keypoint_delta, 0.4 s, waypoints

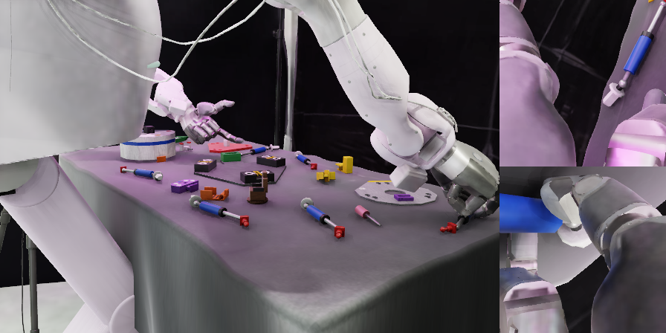R 399 257 767, 20 90 40, -75 -13 65, 13, tips -46 -87 192, -45 -107 193, -27 -78 95, -8 -80 90, 11 -87 79. L -50 154 1238, 75 -8 -65, 20 97 11, 95, tips -65 40 193, -69 156 194, -30 81 94, -8 84 90, 10 90 79. Camera 267, 0 22 98, 100 0 0

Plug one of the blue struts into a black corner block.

R467479538500480538531473526t500501500 L500500500500499499500499500
